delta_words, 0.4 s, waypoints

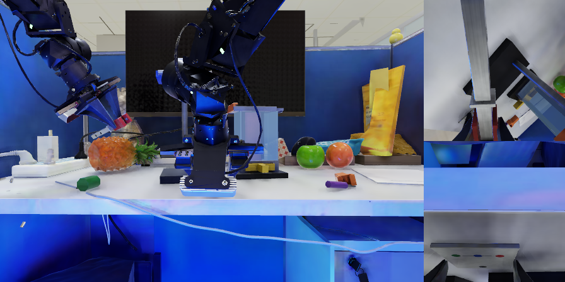R 1 85 451, 2 85 52, -100 0 5, 51. L -212 -35 541, 55 79 28, 39 -54 74, 17. Camera 99, 0 2 100, 100 1 0

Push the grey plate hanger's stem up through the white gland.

R right 0 close 11 L right 16 up 7 away 7 tipaway 16 cw 14 tipright 3 close 15
